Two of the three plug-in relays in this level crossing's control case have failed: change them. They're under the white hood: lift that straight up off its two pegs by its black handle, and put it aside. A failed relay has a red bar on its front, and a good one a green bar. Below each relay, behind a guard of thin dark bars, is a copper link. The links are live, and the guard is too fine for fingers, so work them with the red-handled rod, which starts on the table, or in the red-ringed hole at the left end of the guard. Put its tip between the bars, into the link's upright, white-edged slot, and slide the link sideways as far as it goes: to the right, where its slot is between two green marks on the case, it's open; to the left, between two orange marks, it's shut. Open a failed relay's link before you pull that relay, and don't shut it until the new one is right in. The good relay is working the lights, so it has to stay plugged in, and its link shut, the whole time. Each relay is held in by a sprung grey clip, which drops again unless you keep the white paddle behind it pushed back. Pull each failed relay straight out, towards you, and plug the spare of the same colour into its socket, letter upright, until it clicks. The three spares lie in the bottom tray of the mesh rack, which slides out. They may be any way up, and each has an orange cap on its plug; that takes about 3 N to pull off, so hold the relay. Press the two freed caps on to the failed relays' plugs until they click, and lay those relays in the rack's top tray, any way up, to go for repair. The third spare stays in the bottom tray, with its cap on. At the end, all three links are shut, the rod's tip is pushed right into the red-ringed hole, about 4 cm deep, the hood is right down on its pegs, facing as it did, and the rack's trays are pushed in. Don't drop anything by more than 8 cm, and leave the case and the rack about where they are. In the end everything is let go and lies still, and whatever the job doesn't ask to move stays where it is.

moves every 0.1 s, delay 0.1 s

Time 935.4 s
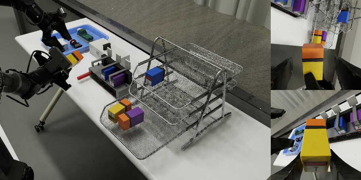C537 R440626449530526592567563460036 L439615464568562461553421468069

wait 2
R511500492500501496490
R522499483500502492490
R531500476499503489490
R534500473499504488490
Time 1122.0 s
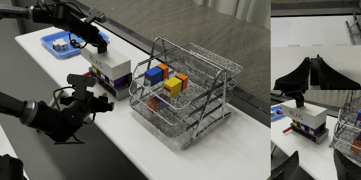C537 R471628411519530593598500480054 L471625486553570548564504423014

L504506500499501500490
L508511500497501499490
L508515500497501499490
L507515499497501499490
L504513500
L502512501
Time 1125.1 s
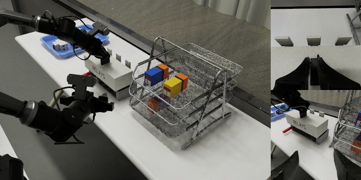C537 R471628411519530593598500480054 L473638485554571545563501422014

L500507501
L500507501
L500508501
L500507501
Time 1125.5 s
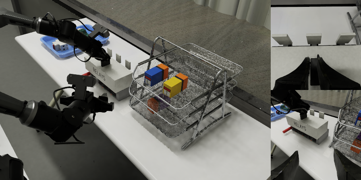C537 R471628411519530593598500480054 L473641486555571544563500422014

L500505501
L500500500
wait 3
L500501500500500500535
L500501500500500500535
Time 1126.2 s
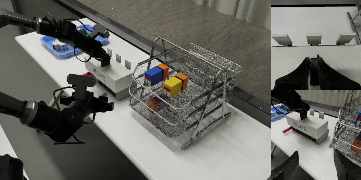C537 R471628411519530593598500480054 L473641486555571545563500422017

L500501500500500500526
L499501500500500501506
L499501501
L498501501
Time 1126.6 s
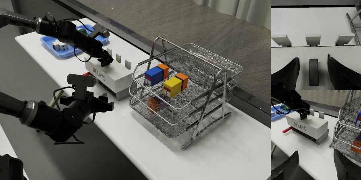C537 R471628411519530593598500480054 L474640486556570544563500422047

L498502500
L498502500
L498502500
L494492496
L489481493
L474470488
L461462484
L450463480
L446467480
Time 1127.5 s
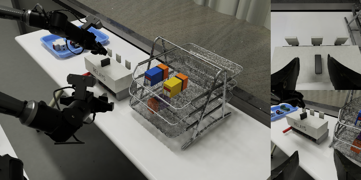C537 R471628411519530593598500480054 L466629483557569545563499422047

L453477483499499503500
L462486487499499504500
L477499492499499504500
L488508495500499505500
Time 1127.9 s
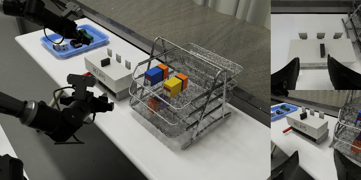C537 R471628411519530593598500480054 L453617478558568544562498422047

L495512497500499505500
L496513498500499505500
L497513498500499504500
L497513498500499504500
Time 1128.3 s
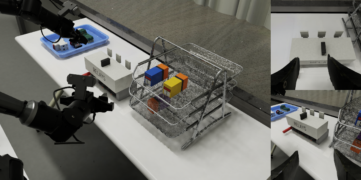C537 R471628411519530593598500480054 L452616478558569545563498422047

L497513498500499504500
L497512498500500504500
L498512498500500504500
L498511498500500504500
L498511498500500504500
L498511498500500504500
L498511498500500504500
L498511498500500504500
L498511498500500504500
L498511498500500504500
L498510499500500504500
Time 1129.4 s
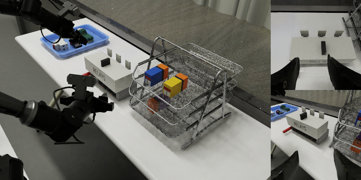C537 R471628411519530593598500480054 L451617478557569544563498422047

L498509499500500503500
L499508499
L500507499
L500506499
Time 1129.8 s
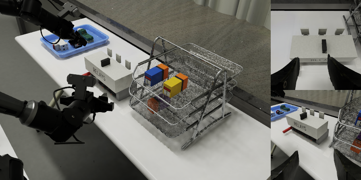C537 R471628411519530593598500480054 L451617478556570544563499422047

L500505500
L500505500
L500505500
L501505500
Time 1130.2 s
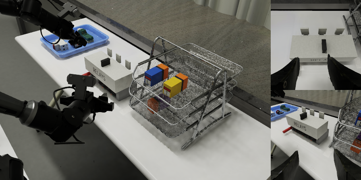C537 R471628411519530593598500480054 L451618478556570544563499422047

L500505500
L500505500
L500505500
L501505500
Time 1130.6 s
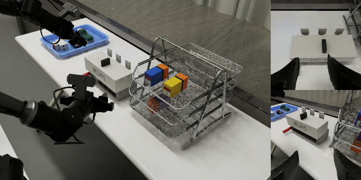C537 R471628411519530593598500480054 L451618478556570544563499422047

L501505500
L500505500
L500505500
L500505500
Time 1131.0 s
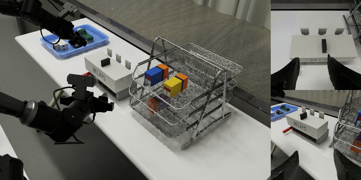C537 R471628411519530593598500480054 L451618478556570544563499422047

L501504500
L501504500
done
